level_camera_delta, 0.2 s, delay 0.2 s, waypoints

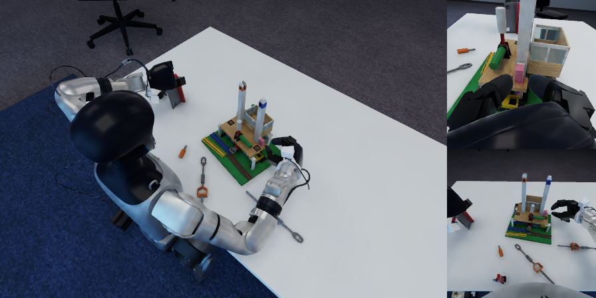R 145 693 512, -67 26 70, 71 -8 70, 19, tips -12 71 128, -12 98 125, -49 43 59. L -181 645 768, 11 60 79, 99 -3 -11, 14, tips 6 71 125, 7 92 131, 46 40 57. Camera 794, 0 81 58, 100 0 0

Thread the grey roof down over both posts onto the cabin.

R500500501499501500505t500501500i500499500 L493501503499498500505t500501500i500499500
